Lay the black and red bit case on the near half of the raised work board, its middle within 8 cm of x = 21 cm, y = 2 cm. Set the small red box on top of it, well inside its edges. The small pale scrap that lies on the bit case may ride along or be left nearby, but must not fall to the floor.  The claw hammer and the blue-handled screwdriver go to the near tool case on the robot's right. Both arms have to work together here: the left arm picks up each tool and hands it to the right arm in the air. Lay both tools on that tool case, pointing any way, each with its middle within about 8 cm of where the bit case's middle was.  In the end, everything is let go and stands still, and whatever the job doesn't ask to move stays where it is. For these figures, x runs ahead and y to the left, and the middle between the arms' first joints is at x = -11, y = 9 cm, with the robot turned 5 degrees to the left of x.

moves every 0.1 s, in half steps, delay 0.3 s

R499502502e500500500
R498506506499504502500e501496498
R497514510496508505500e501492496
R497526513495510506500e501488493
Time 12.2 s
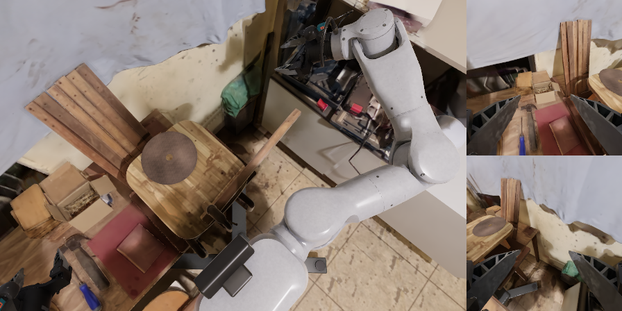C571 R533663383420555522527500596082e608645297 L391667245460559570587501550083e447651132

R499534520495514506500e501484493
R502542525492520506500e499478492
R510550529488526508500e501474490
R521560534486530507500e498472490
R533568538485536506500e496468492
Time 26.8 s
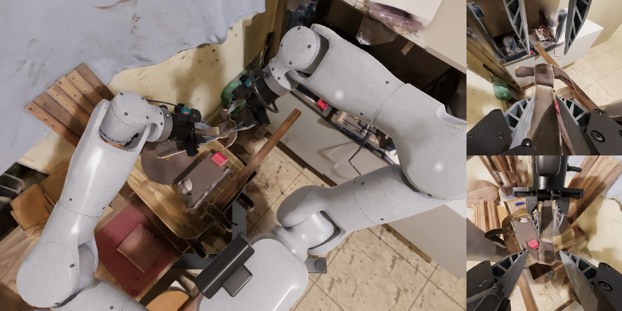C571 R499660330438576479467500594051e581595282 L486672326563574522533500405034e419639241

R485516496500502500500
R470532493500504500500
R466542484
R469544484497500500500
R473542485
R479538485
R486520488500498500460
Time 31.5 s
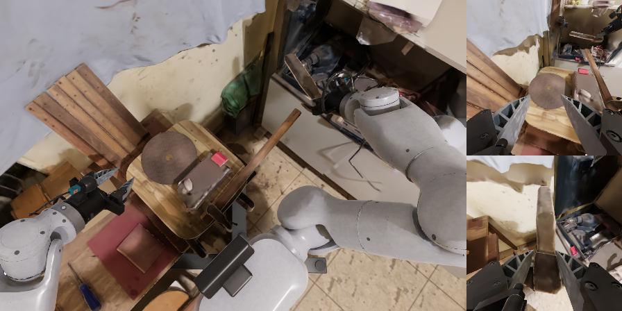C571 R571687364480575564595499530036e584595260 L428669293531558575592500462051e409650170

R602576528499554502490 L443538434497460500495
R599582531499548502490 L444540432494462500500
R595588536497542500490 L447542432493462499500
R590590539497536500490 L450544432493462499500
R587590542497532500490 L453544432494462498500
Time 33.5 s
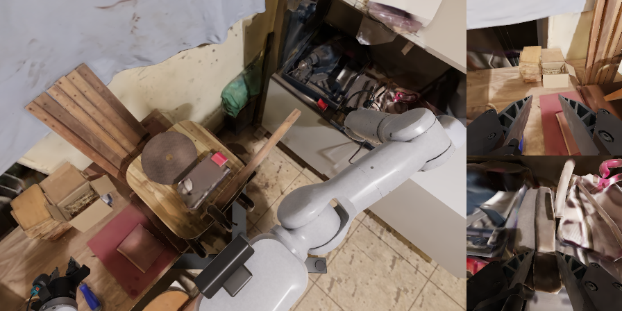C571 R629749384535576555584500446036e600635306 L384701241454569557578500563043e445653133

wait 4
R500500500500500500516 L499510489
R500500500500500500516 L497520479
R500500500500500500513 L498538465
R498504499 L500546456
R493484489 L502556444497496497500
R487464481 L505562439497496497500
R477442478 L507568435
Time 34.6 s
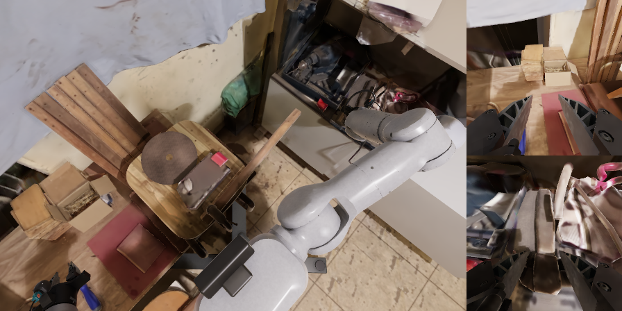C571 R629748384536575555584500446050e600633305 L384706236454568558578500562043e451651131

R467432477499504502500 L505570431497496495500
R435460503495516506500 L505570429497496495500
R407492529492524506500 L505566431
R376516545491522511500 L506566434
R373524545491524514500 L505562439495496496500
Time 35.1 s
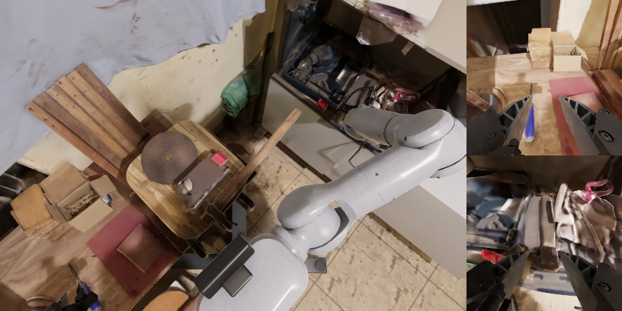C571 R624738380537576553582499443050e600627301 L384720222454569556577500564043e459648129

R387522544494522513520 L504554446495496496500
R397522539494520513520 L505544457
R423518527495516509511 L504534467
R438514521496510507500 L505526475
R468508510497504503500 L503514487
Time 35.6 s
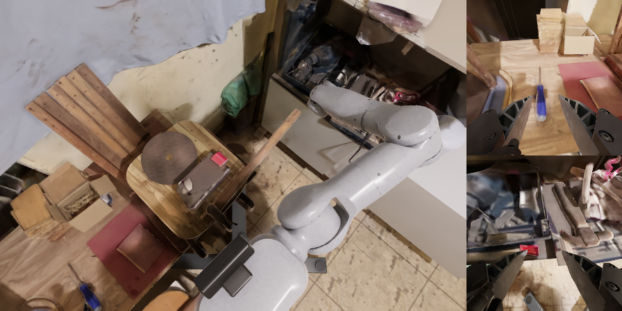C571 R597740390543583536566499424068e599638310 L384734206453570554576500565043e463646128

R486504504 L504508495
L503504500
L503504500
L504502501
L503502503
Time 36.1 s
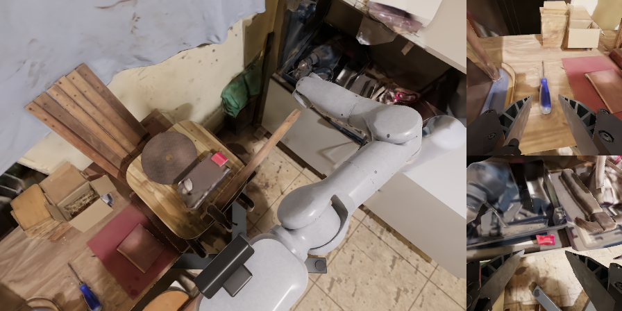C571 R589741393542585533562500422070e597646314 L384737203453571553575500566043e463646128

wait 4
R509516505 L495524506500498500500
R518532510 L490548512500494500500
R524544509 L483564520500494500500
R524546512 L481570526501494498500
R524546512 L481560526
R521544512 L481548523
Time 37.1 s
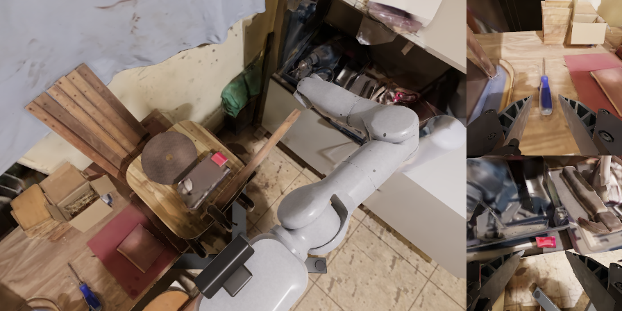C571 R592746395542585533562500422070e596649315 L382746205451570552573501568043e456649130

R518538510 L479538522
R514534509 L479534522
R507520504500500500460 L487518512500500500460
R503508500499500502460 L495506503500500500460
R501502498500500500460 L497500500500498500471
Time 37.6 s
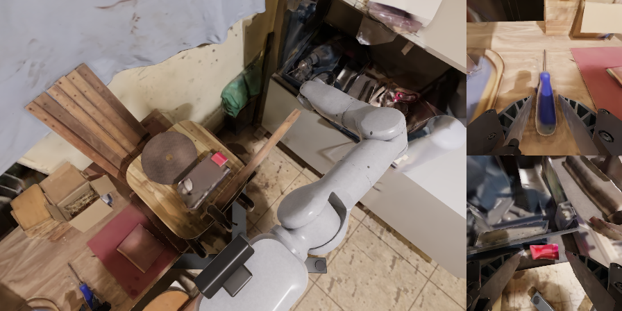C571 R597756399542585533562500422070e594654318 L378758211451571551572500569043e443654134

R501500498500500500460 L498500499500498500470
R500502497500500500460 L500500500500500500470
R500500497500500500460
R500500497
hold
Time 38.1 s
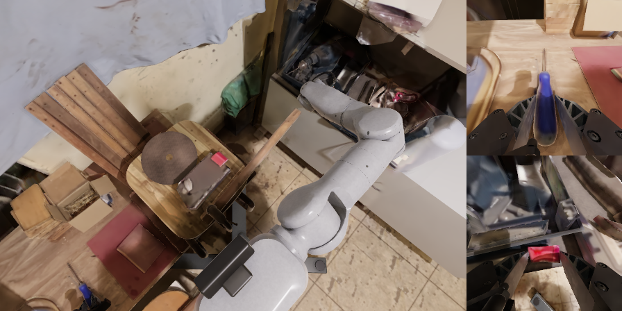C571 R597757399542585533562500422047e593655318 L377759212451571551572500569030e440655135

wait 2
R495478493 L504488495
R490454487 L509474489
R486426486502496501490 L512458486
R483410483503490500490 L514448483
R478394479505474497490 L514442483
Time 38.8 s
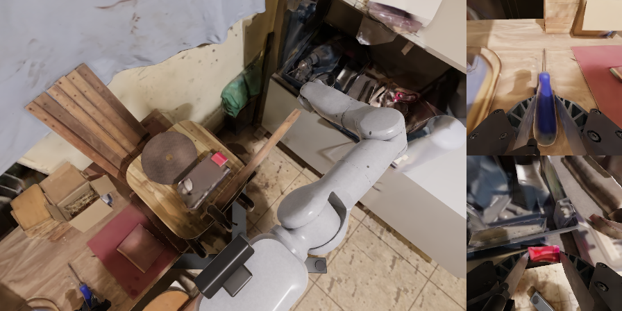C571 R596753396542585532562499422047e595651316 L378757210452571551572500569030e444654134

R471386476507458495490 L514440483
R472382474508448494490 L512436495
R475382471508444494490 L512434505
R476382469508444494490 L507430526502502504490
R476382469509444495490e506424393 L505428541
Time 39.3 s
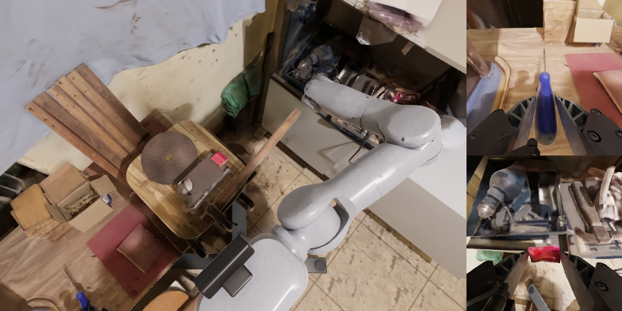C571 R589732391533584544579501439047e599634306 L382745207452571551572499569030e455651130

R470390470511444496490e502440392 L502426554502504504490
R466398469510446498490 L499426560503506505490
R461408465508446499490 L497426560503504505490
R457414464508444499490 L498428561505504504490
R451424462506444500490 L500426565505508504490
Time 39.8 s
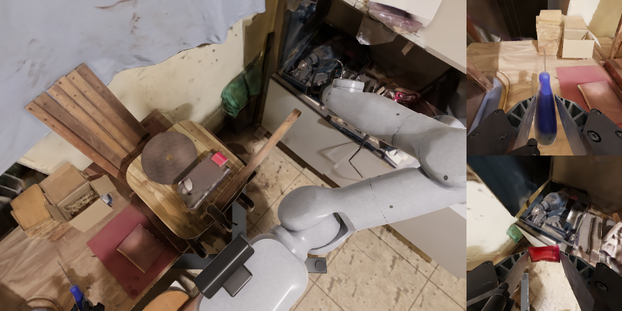C571 R578705383506580560599500490047e601614282 L385729215452571552574500568030e461649128

R444430464504446501490 L500428565503510505490
R437440463504444501490 L502430567505514507490
R434446460504444501490 L507432566503516505490
R430454459504444501490 L514434567503520505490
R427460459503444500490 L519434571505524507490
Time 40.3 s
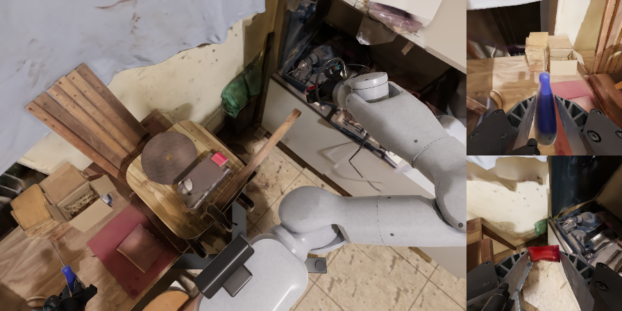C571 R561686371469577555588501548047e600610265 L386711232455568557578499562030e455652130

R422466456501442498490 L525440570505526504490
R419470450501442498490 L526442569505528504490
R417476446501442498490 L530444570506534505490
R415478442500440497490 L533446570507536504490
R413484435500440497490 L534452565506536502490e449490530
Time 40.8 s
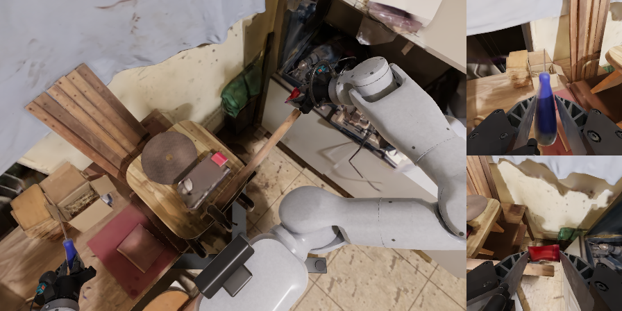C571 R541676357445577532551501586047e600610266 L392696248467566567590500544030e444654134

R413488432501442496490 L534454565505538504490e445488535
R410494424500440494490 L535460564505540504490
R406496419500440494490 L535460564506540502490
R406502413502440494490 L535460564506538500490
R406504410502438494490 L537456565506540500490
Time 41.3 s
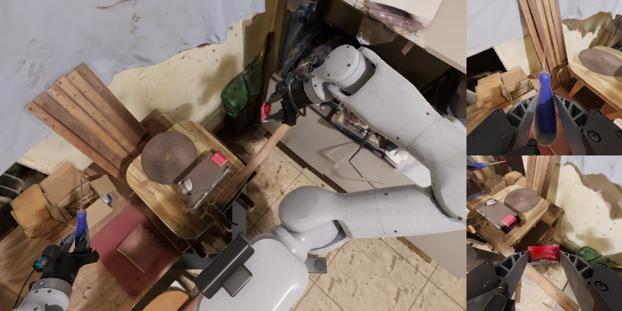C571 R521672342438579503504500600047e599609274 L401686264489563577599500514030e432653141

R407506409501438493490e455486582 L535458561506538502490
R407508409502438491490e436480585 L532460558507534501490
R411512410504442493490 L528466550506530500490
R413512414502444494490 L524470543504526501490
R432534432501462496490 L517476533504518501490
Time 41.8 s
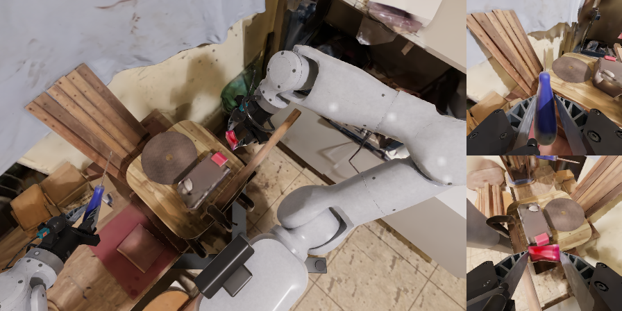C571 R497672319450582473451499587047e591607292 L410677279518560578598499479030e418653154

R449558449501480496490 L511480525503512500490
R471560466500492497490 L505488512502506501490
R485552477 L502494507
R493540489e475494508 L500496503
R498534493e479494506 L499496502
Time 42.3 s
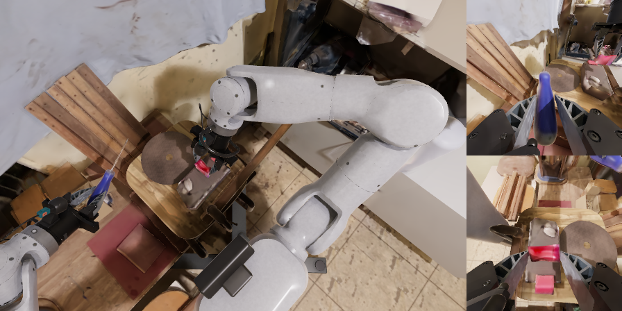C571 R479681301464585461425499566047e573602306 L415672287532558575592499461030e411653165

R501520498 L499496502
R501506498 L502496501
hold
hold
hold
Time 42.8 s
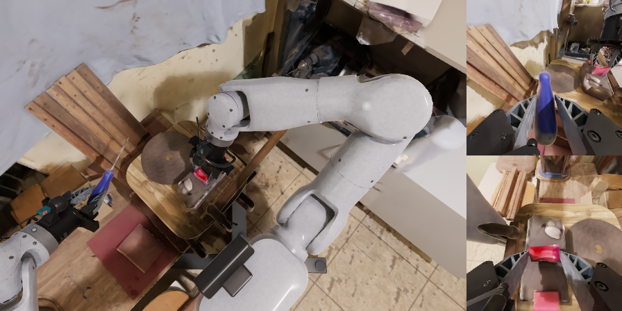C571 R478688299465585460425500566047e569602308 L415671287532558575592500461030e411652165

hold
R499500502500498500522
R499500502500498500522
R500500503500500500518
hold
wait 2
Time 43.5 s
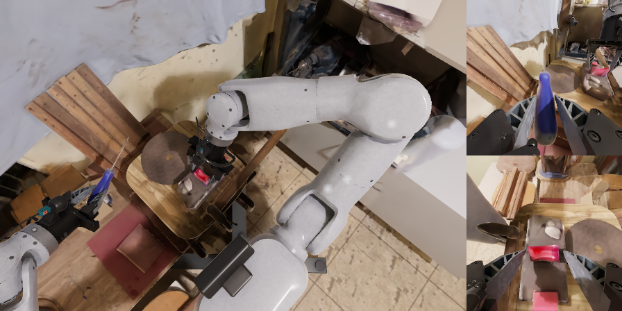C571 R478688299465585460424500565067e569602308 L416671287532558575592500461030e410652166

hold
R503478505 L519500511497510500490
R509456511 L539500522497520500490
R515438523502506501500 L564502538495530503490
R520432532502510501500 L581504547492538504490
R535436555500522503500 L597502555491546505490
R552444575500536503500 L602502559492548506490
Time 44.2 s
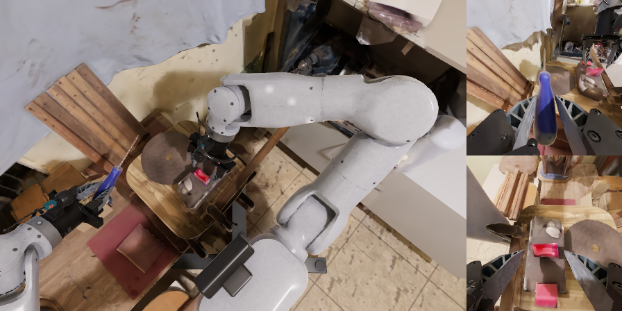C571 R480681302466585460425501566067e573602305 L423671291540559570587500450030e408651174

R561446586502542504500 L606500560494548508490
R563442587500544506500e549502439 L603502561494548508490
R558448580500542506463e532496443 L603502561494546508490
R556454576503538503463 L603504561494542508490
R540466555502526501476 L594504556496532507490
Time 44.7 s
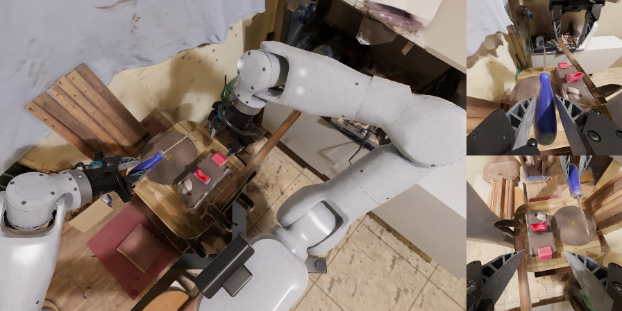C571 R492668317456584469444501583067e584604297 L446671304560565547561500421030e403647199

R527474539502520501494 L584504550498522506490
R515488520500510500500 L576504543497514503490
R505494507 L572504542497508503490e535480561
L555504534e529482543
L540502523
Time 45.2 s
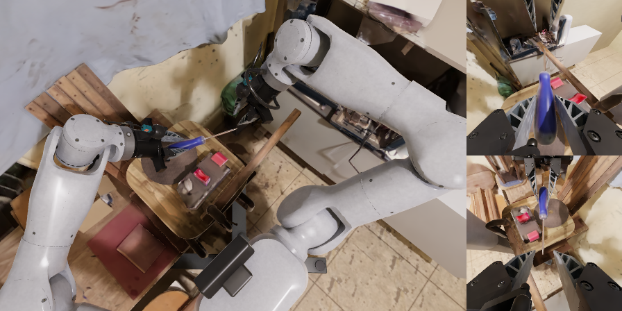C571 R503659332448584482467500594031e589603288 L472671319567570525535500406030e411641228

L518502513
L505502504
L499502502
hold
hold
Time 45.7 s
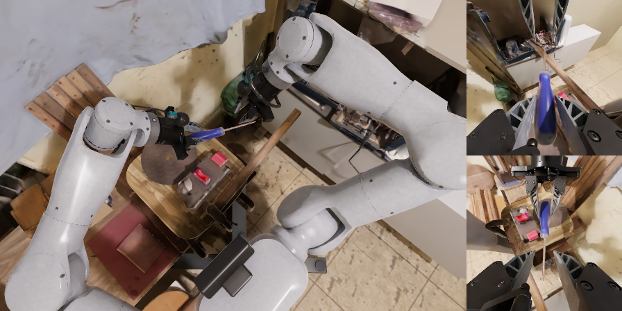C571 R503659332448584482467500594031e589603288 L481671324567571524533500406030e416638237

R490520497
R478540495
R475552489
R476552488
R479546488
R482542487
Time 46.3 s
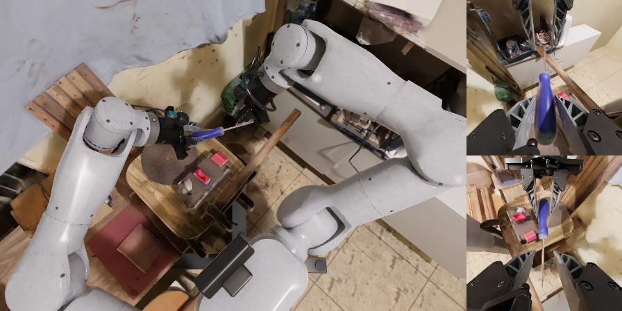C571 R500664332448584483468499595031e589603289 L481671324567571524534500406030e416638237

R489524491500498500470
R497508495498498499470
R498500499500498500484
R499500502500500500495
R499500502502500501495
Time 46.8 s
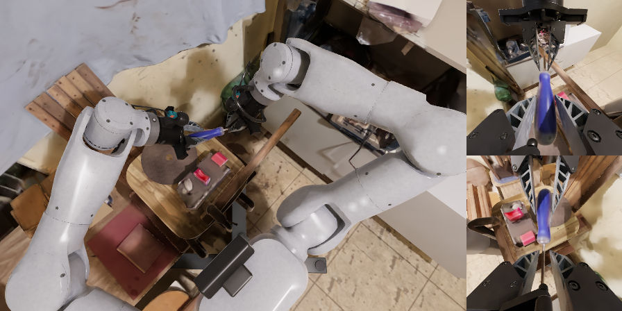C571 R497673330449584482467500594006e588605293 L480671325566571524534500406030e416638237

R499500502502500501495
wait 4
L501500498501500498518
L501500498501500498518
L501500498500500500514
L496500505
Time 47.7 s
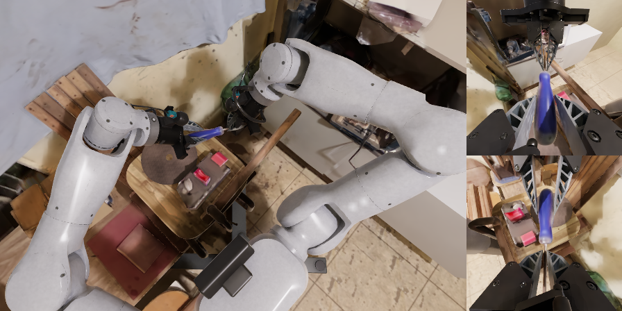C571 R496673330449584482467500594006e588605294 L480671325566571524534500406032e416638237

L496500505
L497500503
hold
hold
hold
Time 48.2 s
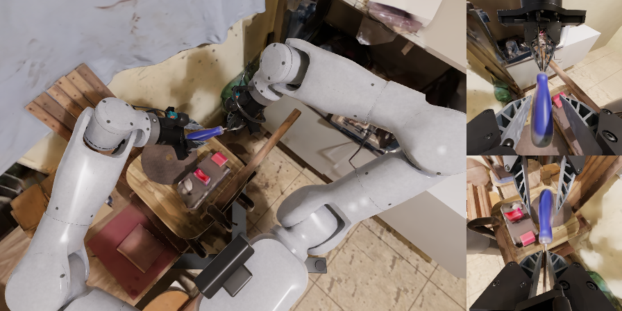C571 R496673330448584482467499594006e589605292 L481671324567571524534500406046e415638236

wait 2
R525502508 L485486496
R548504517 L472472490
R575502532500514500495 L452454483501496498500
R593502542500526500495 L438444477503494497500
R589498549502544501495 L425452468505476491500
R577494549502558501495 L421466460507460485500
R573494543501560498495 L430484456507462485500
R575496542501560498495 L443492460509466486500e470524399
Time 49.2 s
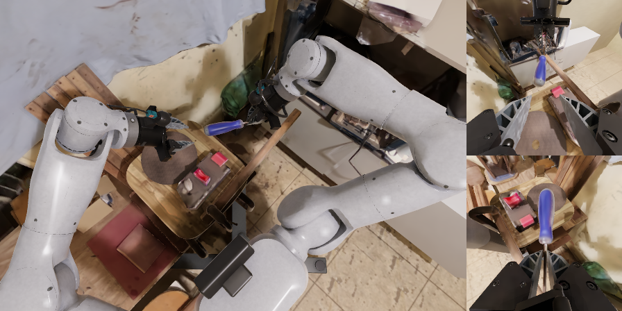C571 R515674339446584491484500599006e594606283 L468661320566569530541500409046e412636227

R577500542500560500495 L460496469506476490500e482514422
R580504538500560500495e489486441 L468500476502482494500
R583510535501560498495e487486447 L486500488501492496500
R587518534500560497495 L498500493
R586524531498560499495
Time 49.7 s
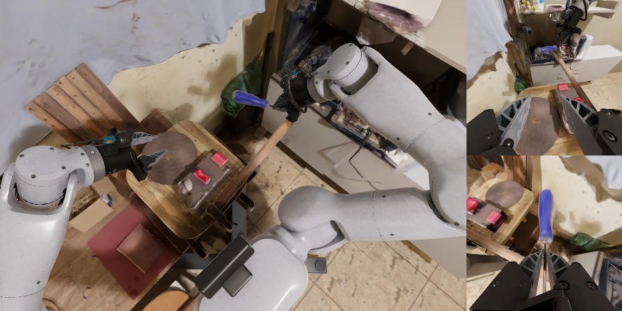C571 R531674349448583518533500594006e596605269 L455658312561560551564500423046e404641207

R589530528498560499495
R592538525500558500495
R594544522500558500495 Le502486494
R597550519497558500495 Le502484494
R598554517497558500495
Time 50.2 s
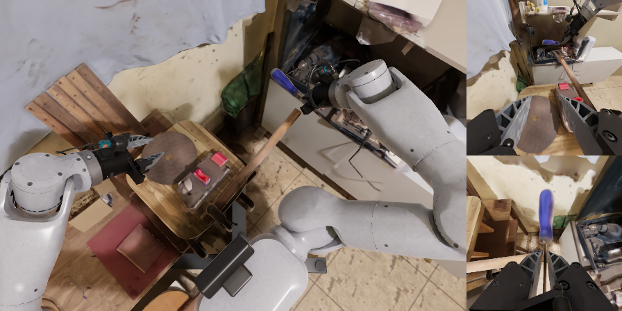C571 R557681360468583545581499558006e594603260 L454658311561559553566500425046e404641204

R600560521498558499495
R597564524498558499495
R597568534497556500495
R595572543497554500495
R588576553497550500495
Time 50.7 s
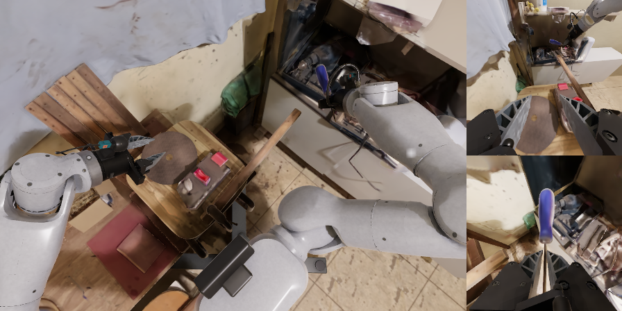C571 R583694367497583556600500506006e595604264 L454658311561559553565500424046e404640204

R579578561494546500495
R571580570497540500495
R567578579497536500495 Le504486495
R564582580497536500495 Le504486495
R563578584500536500495
